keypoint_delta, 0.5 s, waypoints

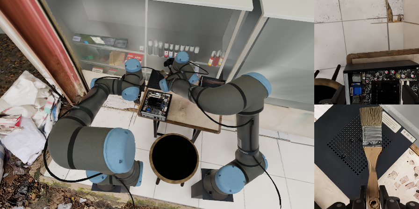R 103 1006 803, -13 97 23, 85 -1 52, 21. L -102 913 607, 3 99 10, 29 -10 95, 79. Camera 1076, 0 86 52, 100 0 0

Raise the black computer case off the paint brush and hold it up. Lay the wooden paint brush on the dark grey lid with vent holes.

R454529513519501510483501488 L478494497499501495502500504
